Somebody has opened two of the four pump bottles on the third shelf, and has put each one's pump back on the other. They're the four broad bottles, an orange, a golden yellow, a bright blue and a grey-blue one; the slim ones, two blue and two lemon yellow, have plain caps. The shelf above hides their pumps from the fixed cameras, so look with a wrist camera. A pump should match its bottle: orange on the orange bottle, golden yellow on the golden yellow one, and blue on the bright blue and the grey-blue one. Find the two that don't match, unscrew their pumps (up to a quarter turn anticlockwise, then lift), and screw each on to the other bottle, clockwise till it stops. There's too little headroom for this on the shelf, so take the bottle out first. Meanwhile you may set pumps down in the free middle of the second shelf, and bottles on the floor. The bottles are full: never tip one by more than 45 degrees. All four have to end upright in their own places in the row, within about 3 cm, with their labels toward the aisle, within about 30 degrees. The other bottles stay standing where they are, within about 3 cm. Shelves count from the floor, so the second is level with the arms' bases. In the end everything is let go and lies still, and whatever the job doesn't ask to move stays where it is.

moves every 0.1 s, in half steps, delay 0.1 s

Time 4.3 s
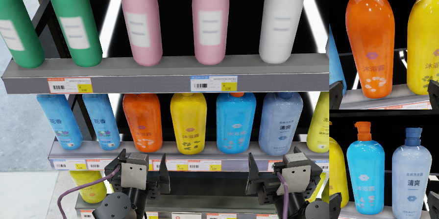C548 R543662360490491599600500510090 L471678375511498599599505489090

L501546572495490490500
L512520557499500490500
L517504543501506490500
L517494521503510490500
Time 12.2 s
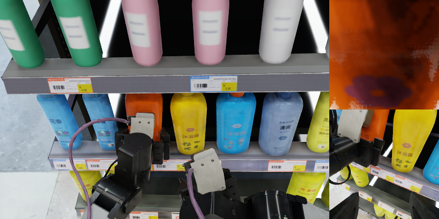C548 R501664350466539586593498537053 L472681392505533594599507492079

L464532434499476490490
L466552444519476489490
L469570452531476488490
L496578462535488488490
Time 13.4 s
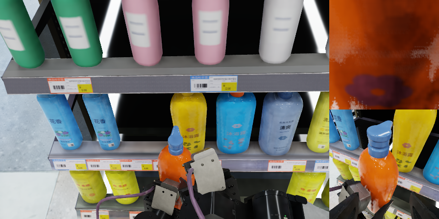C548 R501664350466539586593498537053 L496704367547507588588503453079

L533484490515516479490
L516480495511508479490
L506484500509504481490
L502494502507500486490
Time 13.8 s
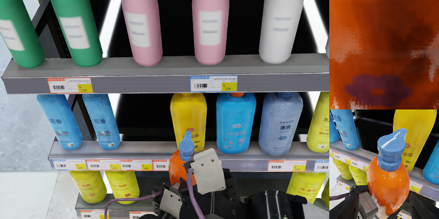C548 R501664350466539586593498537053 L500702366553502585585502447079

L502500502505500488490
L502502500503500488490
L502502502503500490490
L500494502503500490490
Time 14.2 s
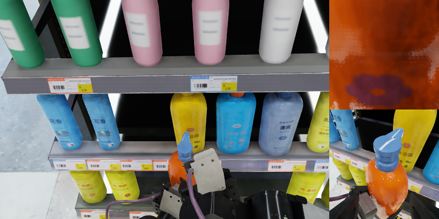C548 R501664350466539586593498537053 L500704366553501585585502447079

L500484500503500490490
L500478498503500490490
L500476500503500488490
L498478500503500490490
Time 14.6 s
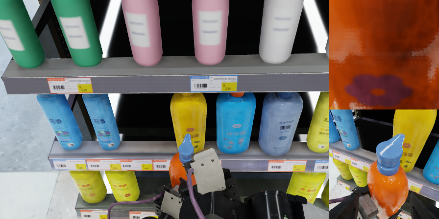C548 R501664350466539586593498537053 L500704366553501585585502447079

L498478500503500490490
L500478498503500490490
L500480500503500490490
R499500510 L498480500503500490490
R497500518 L498480500503500492490
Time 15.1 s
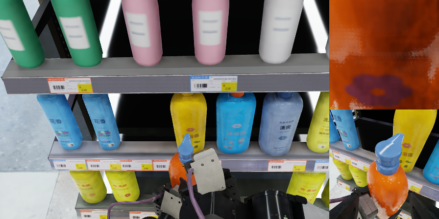C548 R501664350466539586593498538053 L500704366553500585585501447079

R492502539 L500482500503500492490
R490506557 L500482498503500492490
R482508563 L498482500503500492490
R474508560 L498482500503500492490
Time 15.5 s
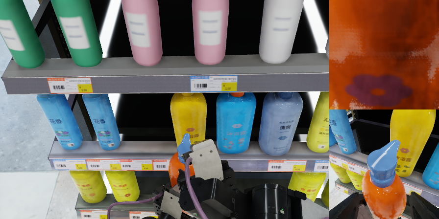C548 R501665358468539586594499535053 L500704366553500585585501447079

R473504542500492500500 L498482500503500492490
R474508528500492498500 L500482498503500492490
R479510513500494498500 L500482498503500492490
R486508507 L498482500503500492490
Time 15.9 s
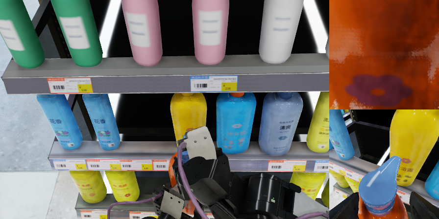C548 R498664363466539586593500537053 L500704366553500585585501447079

R492508506 L498484500503500492490
R496508506 L498484500504500494490
R498508506 L500484500504500494490
R498508506 L500486500502500494490
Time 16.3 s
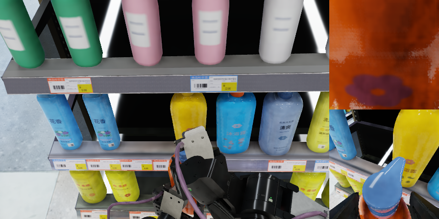C548 R498664363466539585593500538053 L500704366553500585585500447079

R498508504 L500486500502500494490
R500508504 L500486500502500494490
R500504502 L500486500502500494490
L500486500502500494490
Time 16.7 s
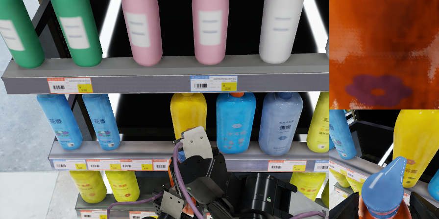C548 R497665364466540585593499537053 L500704366553500585585500447079

L500486500504500494490
L500486500504500494490
R502498500500500500460 L500486500504500494490
R502498500500500500460 L500486500504500494490
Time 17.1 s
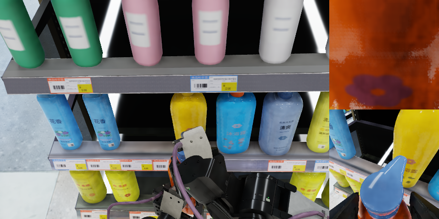C548 R497665364466539585593499538035 L500704366553500585585500447079

R502500500500500498466 L500486500502500494490
R504502500500500498470 L500486500504500494490
R504502500500498498470 L498484500504498494490
R504502500500494498470 L498484500504498494490
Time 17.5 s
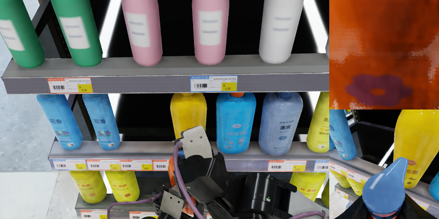C548 R497665364465539585593500538032 L500704366553500585585500447079

R502502498500480498490 L494482502503494492490
R502502498500466498490 L492480504503490490490
R500500496500446498490 L490480505503488490490
R496496494502432498490 L488478505503484490490
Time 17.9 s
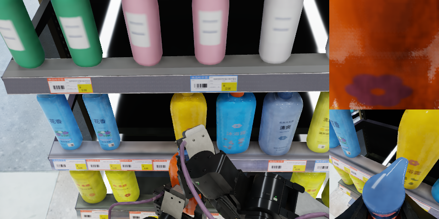C548 R498666364455541579587500550032 L500705366552502586585501448079

R490490493504424500490 L486476505503482488490
R485486489506420502490 L486474505503482488490
R481484485508416501490 L488476505503484488490
R481484481510412501490 L490480505503486490490
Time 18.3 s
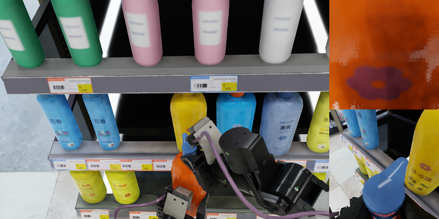C548 R499667365434543561569503572032 L500706366548502588588503452079

R479484479510416501490 L492482502501488492490
R476484475508420503490 L494480500501492492490
R478478473508438503490 L498478498503496490490
R484476473506452506490 L502478498503500492490
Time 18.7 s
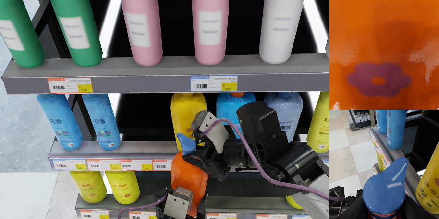C548 R498667366415543532537503593032 L499707367543503590590503457079

R488474475506470504490 L504478498503500492490
R493476478504480504490 L504482498
R495480480502486504490 L504486498
R495484482500490504490 L502490498
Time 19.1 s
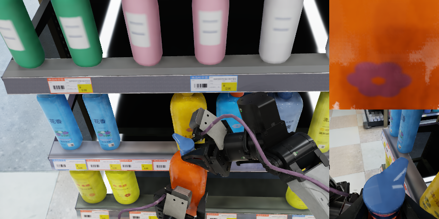C548 R498665365413542525528501596032 L500705366544501590590501456079

R495486484500490504490 L500492500
R493488486498492504490 L498494500
R493488486498492504490 L500494500
R495490486498492504490
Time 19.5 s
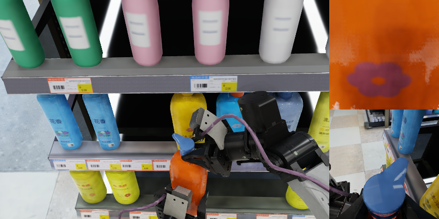C548 R497664365412541525527500596032 L500704366544500590590501456079

R495494488498494504490
R497496490
R498498492 L498504502
R500500494 L498506502
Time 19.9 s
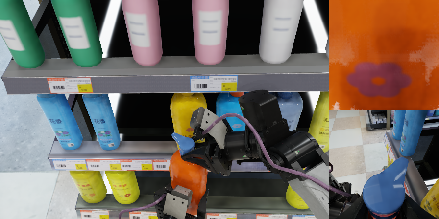C548 R497663364411540523526501597032 L500703366544499590590500456079

R500500494 L500506502
R500500496 L500506500
R500500496 L500506500
R500500496 L500506500
L500506500
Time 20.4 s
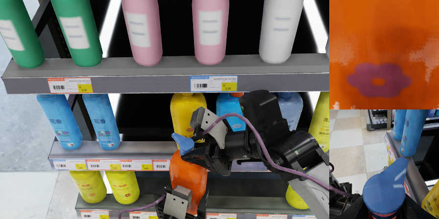C548 R497663364411540523525501597032 L500703366544499590590500456079

R500494496 L500506500
R500490498 L500506500
R500484498 L500506500
R500478498 L500506500
R500474500 L500506500
R500476500 L500506500
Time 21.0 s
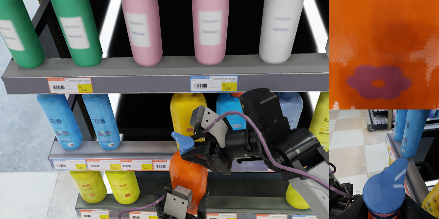C548 R497660363410539521523501597032 L500703366544499590590500456079

R501490508 L500504500
R499496516500506494490 L500504500
R499498520500508494490 L500504500
R499496522502508494490
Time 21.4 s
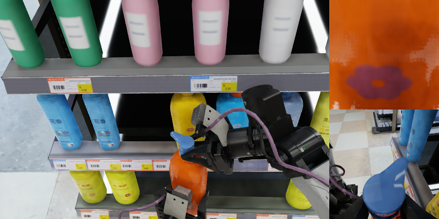C548 R497657361409538519521503598032 L500703366544500590590500456079

R501500520502508496490
R501504518502508496490
R501506520504508496490
R501506520504510496490
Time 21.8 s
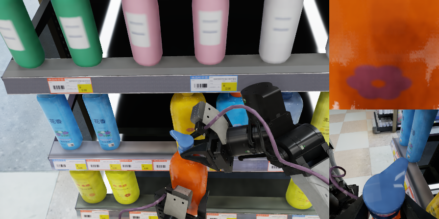C548 R497656361409538518521503598032 L500703366544500590590500456079

R501506520504510496490
R501506520504510496490
R501504518504508496490
R501504516502506498490
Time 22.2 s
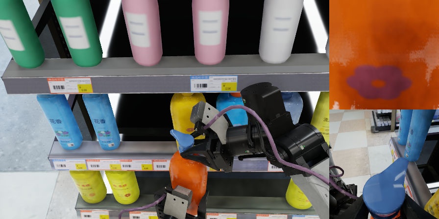C548 R497657362410539521523502597032 L500703366544500590590500456079

R499502512
R498498506
R500496502
hold
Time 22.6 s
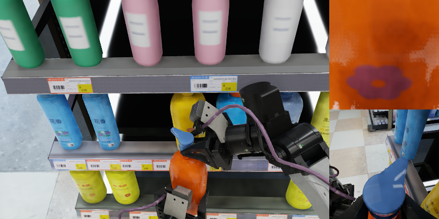C548 R497657363411540522525502597032 L500703366544500590590500456079

hold
hold
R514504497500506500490 L488504503496496504490
R526512494502512498490 L476504505495490508490
R557536488504528496490 L441506514487476515490
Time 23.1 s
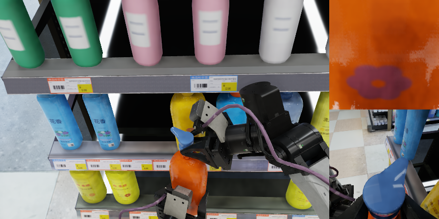C548 R498658363412540523526502596032 L499705366543502590590503457079

R585552481506542494490 L407498520481462519490
R595578486507552492490 L381476525479454515490
R592592498507556490490 L367462526477448509490
R567618516505552488490 L372454528476450503490
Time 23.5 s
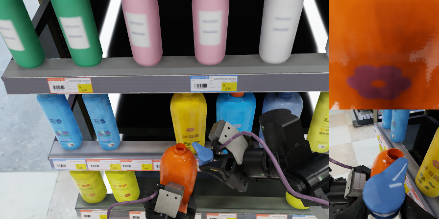C548 R511671358420544541545499589032 L487703369528514595595507471079

R546634531503548486490 L379456528474452504490
R524638535503540486490 L412448536472464502490
R506638536505534488490 L446436541472476498490
R496630536509532491490 L485412553481492491490
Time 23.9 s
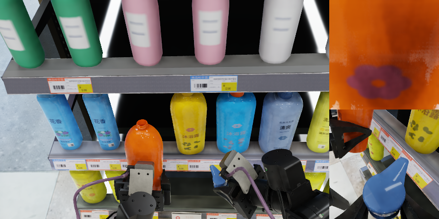C548 R516696359434553553560496580032 L470692376504524597600504495079

R490624537512530493490 L510392560493502484490
R489618545514532497490 L518396565511506483490
R487610553516534499490 L516400567525508484490
R492608567518540501490 L512408569547506485490
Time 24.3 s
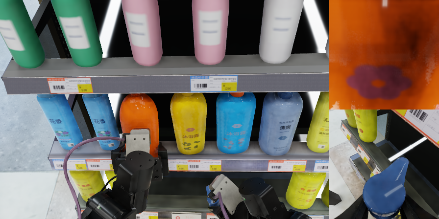C548 R513723361444558559567491573032 L472682387504529595600499496079

R493604577518542503490 L513404573563506484490
R502594590518548507490 L512412565573506483490
R504578600521552511490 L511424555575506485490
R507552614525554520490 L508442538565506490490
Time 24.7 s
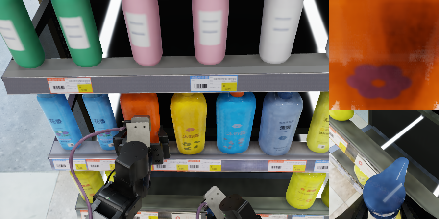C548 R513748370461564567579486560032 L473681399506511599600498494079

R508530626530556528490 L505448522560506490490
R511514640532556534490 L500448506550504491490
R515506645532556538490 L496448498541502489490
R507496646534548538490 L494450494533500490490
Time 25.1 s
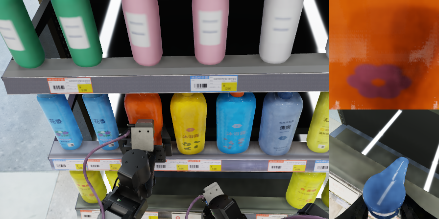C548 R516763385477559577592488537032 L473685403507499600600499493079

R499486646536540536490 L496456494528500492490
R496486623532528528490 L498542498491500509490
R496492598523520521490 L500628504455500525490
R500496566517512513490 L500626504455500525490
